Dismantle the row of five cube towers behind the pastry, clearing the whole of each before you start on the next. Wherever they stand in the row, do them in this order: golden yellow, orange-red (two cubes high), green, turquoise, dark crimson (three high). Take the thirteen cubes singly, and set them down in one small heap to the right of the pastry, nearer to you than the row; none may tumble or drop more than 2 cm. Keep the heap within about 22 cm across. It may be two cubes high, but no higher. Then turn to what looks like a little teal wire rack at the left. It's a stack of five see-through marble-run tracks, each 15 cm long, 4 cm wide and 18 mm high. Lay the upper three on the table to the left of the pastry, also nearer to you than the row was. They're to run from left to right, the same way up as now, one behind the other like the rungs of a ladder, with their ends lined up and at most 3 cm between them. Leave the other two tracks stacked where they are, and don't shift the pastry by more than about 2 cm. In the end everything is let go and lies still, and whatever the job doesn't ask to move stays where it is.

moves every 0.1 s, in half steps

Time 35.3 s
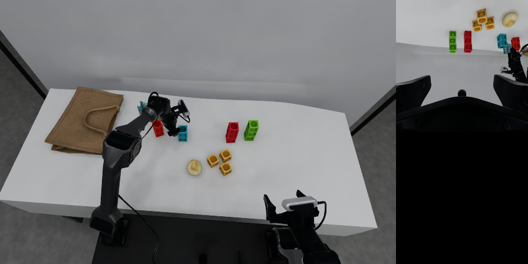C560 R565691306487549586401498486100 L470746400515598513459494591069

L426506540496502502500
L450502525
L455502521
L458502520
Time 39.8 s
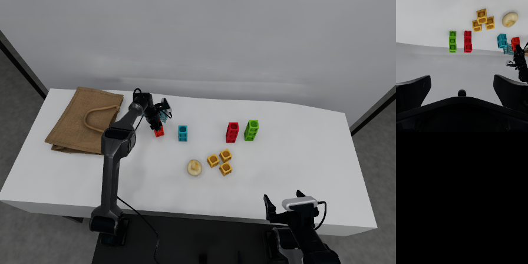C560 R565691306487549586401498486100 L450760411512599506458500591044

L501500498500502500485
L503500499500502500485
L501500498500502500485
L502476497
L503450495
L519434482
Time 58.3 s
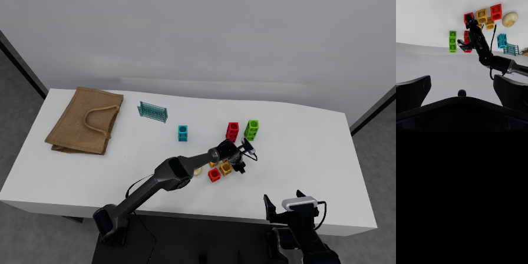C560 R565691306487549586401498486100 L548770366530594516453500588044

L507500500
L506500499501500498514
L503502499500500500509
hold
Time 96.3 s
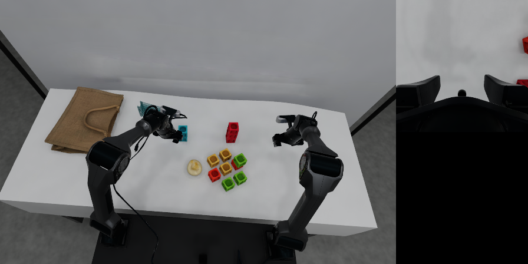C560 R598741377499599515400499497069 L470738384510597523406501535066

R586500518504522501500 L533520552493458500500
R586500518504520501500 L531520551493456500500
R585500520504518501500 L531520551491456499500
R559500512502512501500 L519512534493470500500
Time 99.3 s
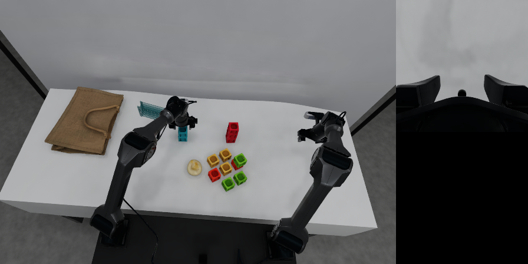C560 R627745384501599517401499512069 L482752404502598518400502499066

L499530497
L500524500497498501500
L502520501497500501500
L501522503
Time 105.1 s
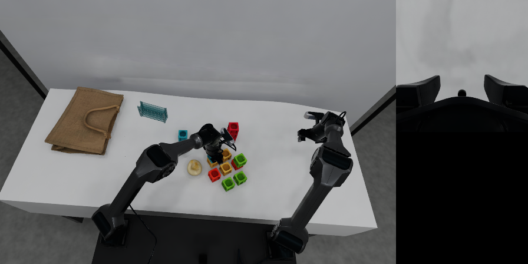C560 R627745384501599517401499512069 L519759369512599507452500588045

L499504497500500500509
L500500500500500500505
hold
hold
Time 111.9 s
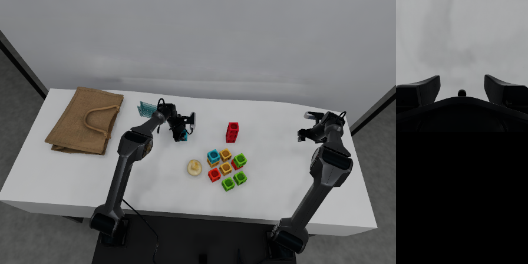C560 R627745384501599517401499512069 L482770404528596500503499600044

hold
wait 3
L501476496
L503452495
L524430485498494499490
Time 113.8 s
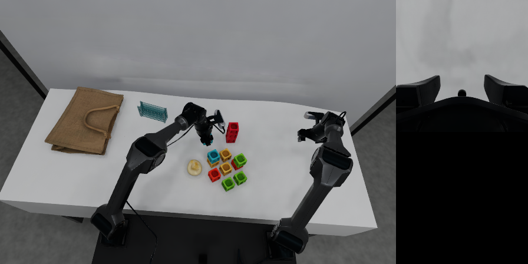C560 R627745384501599517401499512069 L513746386525597506472501596044

L583458468504478493490
L584472467503480495490
L585484465503480495490
L580510466502480497490
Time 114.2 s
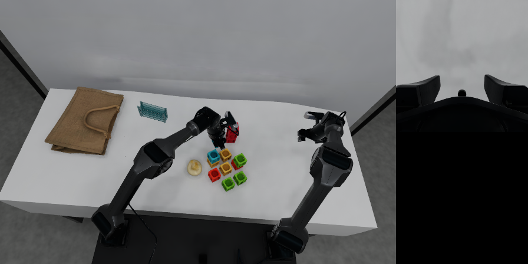C560 R627745384501599517401499512069 L525742380524596510461500592044

L573528469501482496490
L555542478501486496490
L541546489502490497490
L532540499504492493490
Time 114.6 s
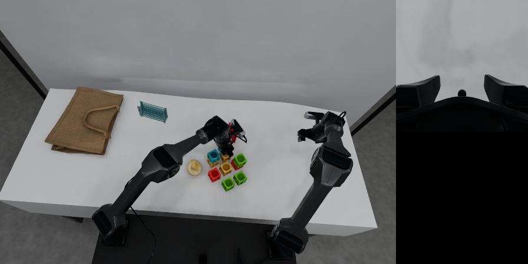C560 R627745384501599517401499512069 L532751375521597510454501589044

L527520506505494492490
L523514505505498492490
L520516506504500493490
L517518504504500493490
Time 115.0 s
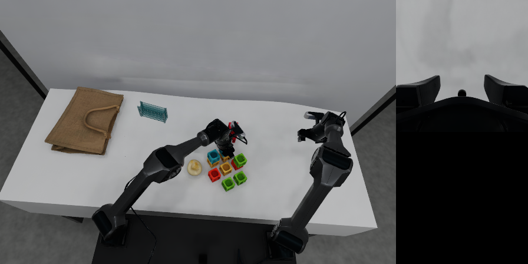C560 R627745384501599517401499512069 L533755376522597511452500588044

L517518504504500493490
L518514502504500493490
L517512504504500493490
L518512502504502493490
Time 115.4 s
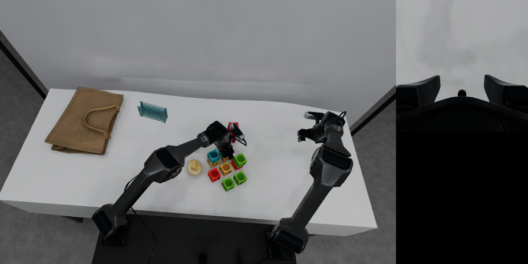C560 R627745384501599517401499512069 L533758376522597512452500588044

L518512502503502495490
L518506502503502495490
L516500501503502495490
L514500500503502495490
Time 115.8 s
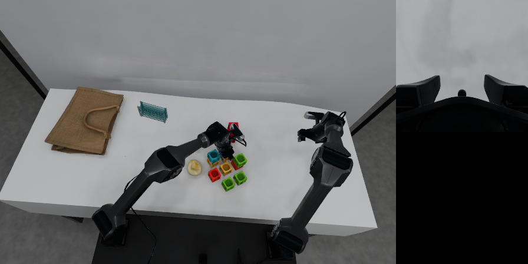C560 R627745384501599517401499512069 L533759376522597512452500588044

L514500500503502495490
L514500500503502495490
L514500500503502495490
L512500500503502495514
L507502500502500497509
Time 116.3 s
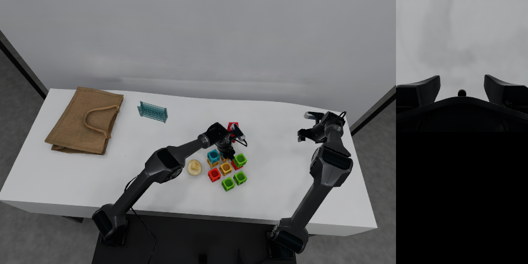C560 R627745384501599517401499512069 L534759376524596513452500588050

L504502501501500498505
hold
L502496501
L502496501
L502496501
L502496501
L502496501
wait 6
L500472500
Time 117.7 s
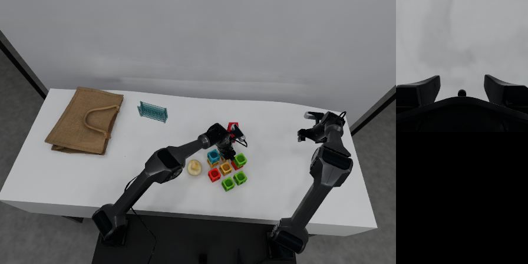C560 R627745384501599517401499512069 L535760376524596514452500588053

L497446501
L484426506501504503510
L470414514501508506510
L466430516502508508505
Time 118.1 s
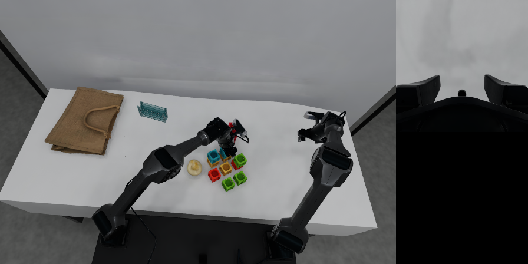C560 R627745384501599517401499512069 L534748377525596514455499589062

L449444527502510508511
L435456534502510511511
L422464542504514512510
L416472545505514515505
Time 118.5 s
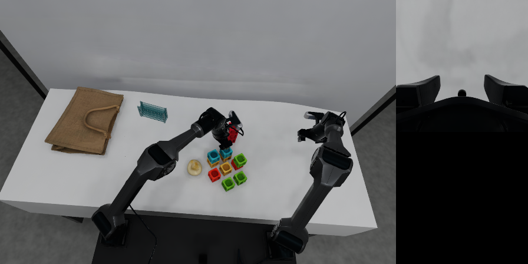C560 R627745384501599517401499512069 L526740383523596515461495592076

L413482546505518515500
L411490545503518517500
R477496506 L412496543503520517500
R453492510 L412498543506520516500
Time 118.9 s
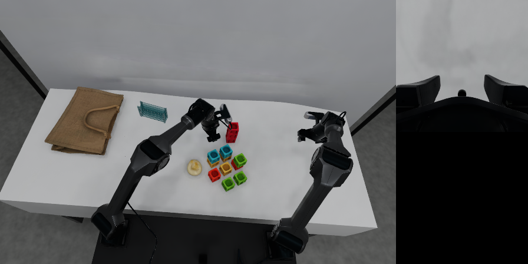C560 R626745384501599517401499512069 L514737391519597516471490595077

R428490515 L412500543506520516500
R413490520502496501500 L413502546508520517500
R410492520 L413502548509520515500
R413492520500496500500 L413504548510522514500
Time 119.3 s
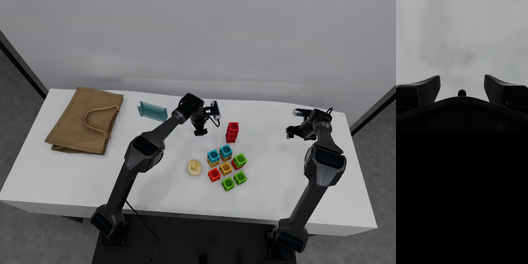C560 R612743387500598518401498511069 L501737398514597518483484597077

R416492519500496500500 L415506550511522512500
R416490519 L417506551511522512500
R414490518501494498500 L418506552511522512500
R414490515501494498500 L418508549511522512500
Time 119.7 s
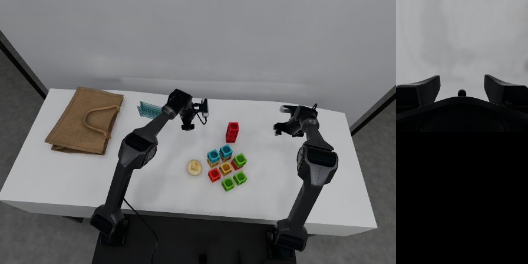C560 R598741390499598518400498509069 L489738406512597522496478597077

R414492515500494500500 L418508549511520512500
R414492518500494500500 L418508549512520510500
R414492518500494500500 L418508549512520510500
R414488518501494498500 L418510549511520509500
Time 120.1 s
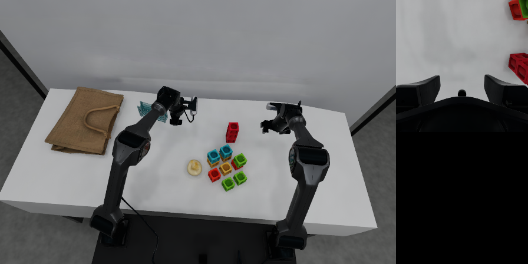C560 R584740393498598519400497505069 L477739415510596528508472596077

R414488518499494497500 L419510547511518509500
R414488518499494497500 L419512547511518509500
R414490518498494499500 L419516547509516508500
R415496516 L420520546507514507500
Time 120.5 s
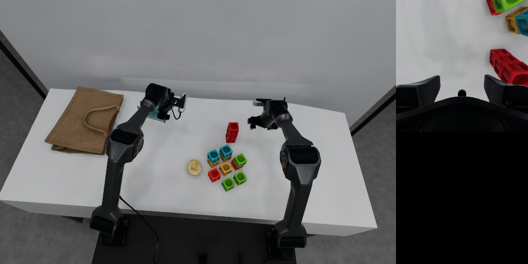C560 R569737397498598520400497502069 L464739423509594533519466592077

R415500513496496499500 L422522547507514504500
R416502512497496498500 L424520546507512504500
R445504507 L450516529503508502500
R450506508497496498500 L455516525502506501500
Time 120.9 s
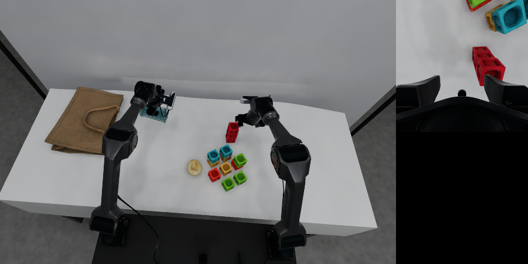C560 R556736399497598520400497500069 L452741430509593536526463589077

R452506507 L459516526503506499500
R452504507 L459516526
R465506503 L467516517
R470508502 L470516514
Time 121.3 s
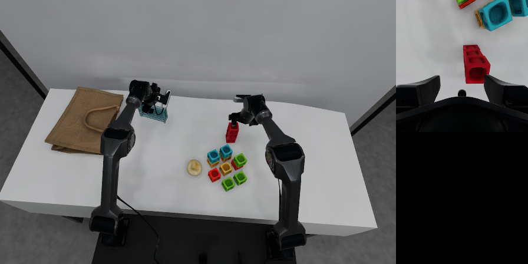C560 R550736400497598520400497499069 L447742434510592539528460587077

R472510503 L473518509
R476512504 L477520506
R479510503 L480520501493500500500
R480510501 L481520500493500500500
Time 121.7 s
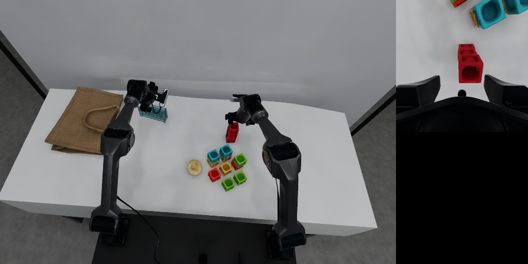C560 R546737401497598519400497500069 L444743437510591539529459587077

R480510501 L479520499493500500500
R480510501 L480520501494500498500
R482510502 L480518501494498498500
R488508500 L485516497494498498500
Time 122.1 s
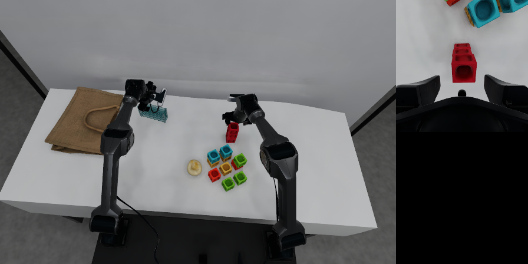C560 R543737402497598519400497500069 L442744438510591539529459587077

R494508498 L490514493494498498500
R497508498 L494514491494500498500
R498508499 L497514491494500498500
R498508499 L497514491
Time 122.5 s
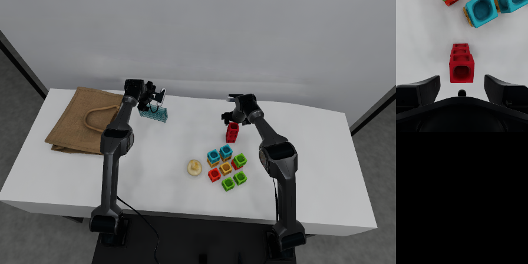C560 R543737402497598519400497499069 L441744439511591539529459587077

R499506497 L495514490494498498500
R499506497 L495512492
L495512492
L499508494
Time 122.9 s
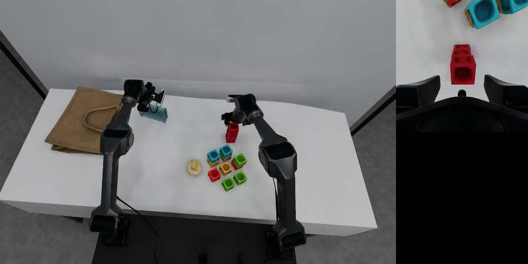C560 R543738401498598518400498499069 L441745438511592537528461588077

L499504497
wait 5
R500516500
R500530500497500501500
R500538500496500499500
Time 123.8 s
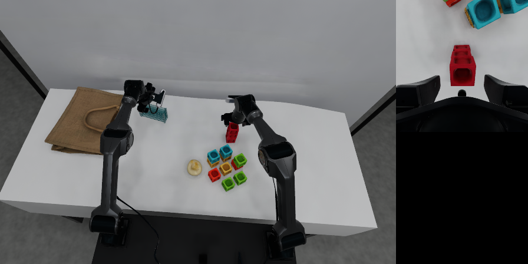C560 R543740401498598517400498499069 L441746437511592537528462588077

R500532500
R499526502
R498518503500500500500
R498518503
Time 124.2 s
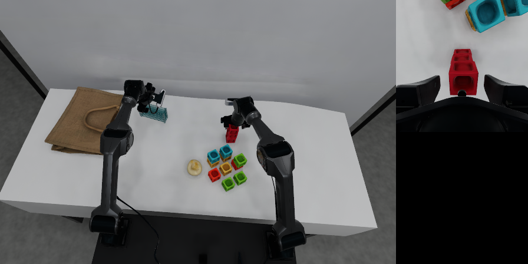C560 R543744401499599515400499499069 L441746437511592537528462588077

R498520503499500502500
R498520503
R498520503497498501500
R497514505
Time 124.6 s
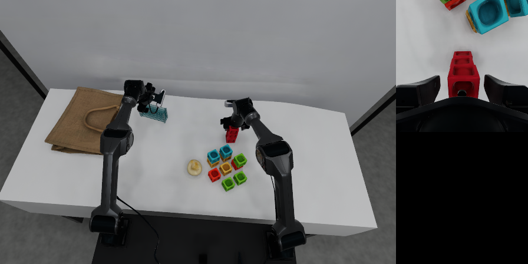C560 R543748401499599513400499499069 L441746437511592537528462588077

R498506503
hold
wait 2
R496500499
hold
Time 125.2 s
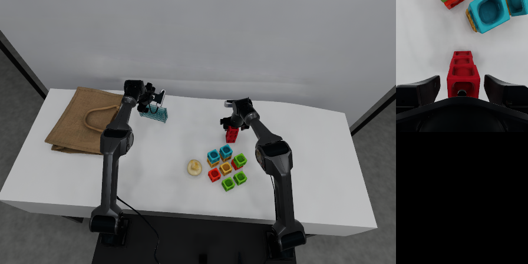C560 R543748401499599513400499499069 L441746437511592537528462588077

R497500501502500501460
R499500502502500501460
R499500502500500500473
R500500500500500500485
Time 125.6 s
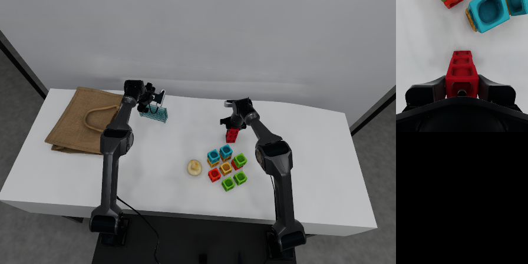C560 R543748401499599514400499499043 L441746437511592537528462588077

R500500500500500500485
R500500500500500500485
R499476497
R499452497
R497432479500496500490
R492418464500492500490
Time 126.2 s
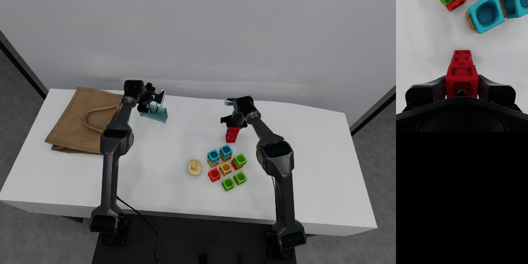C560 R543742400499599514400499498043 L441746437511592537528462588077

R488436442500486500490
R483462427500482500490
R483488417498480499490
R480498420500478500490
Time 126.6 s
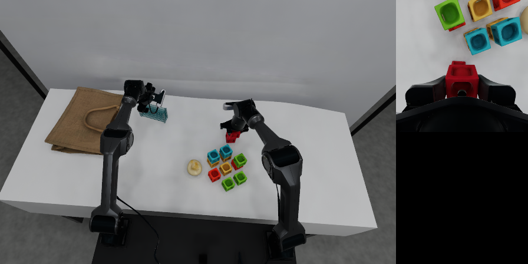C560 R541736387498599512401499488043 L441746437511592537528462588077

R481504423503476499490
R480506425504476501490
R480510425504474501490
R480514425503474502490
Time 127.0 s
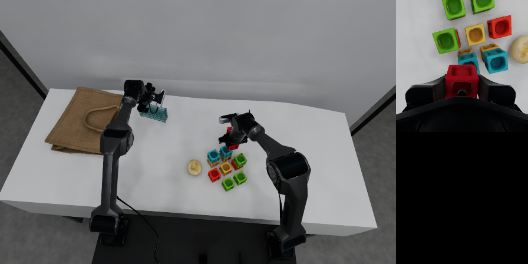C560 R537738374496599512403499474043 L441746437511592537528462588077

R482518426502476501490
R481522427502476501490
R484534437502478501490
R486544445503480502490
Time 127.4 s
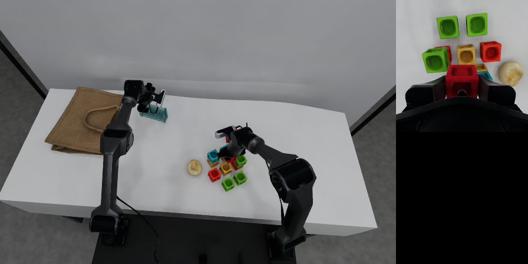C560 R535743361494599511408499461043 L441746437511592537528462588077

R489554469504484501490
R493556488504488501490
R497550501502490501490
R502538501500494500490
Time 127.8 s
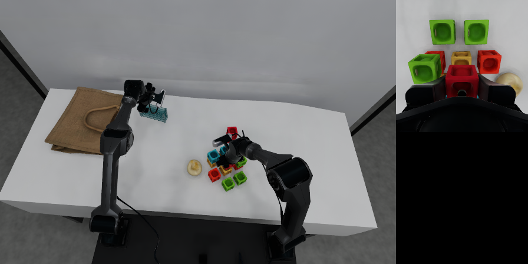C560 R533750358493599512411499454043 L441746437511592537528462588077

R503532499
R504530501
R504532501
R504530498
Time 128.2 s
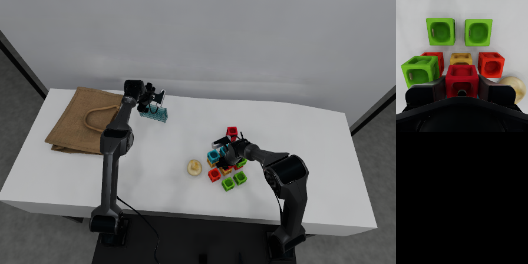C560 R533755359493599512411499454043 L441746437511592537528462588077

R504526498
R504524498
R504524498
R504522498
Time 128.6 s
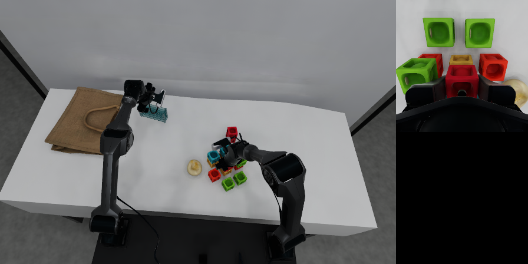C560 R533758359493599512411499454043 L441746437511592537528462588077

R504516498
R504510498
R504508498
R504508498
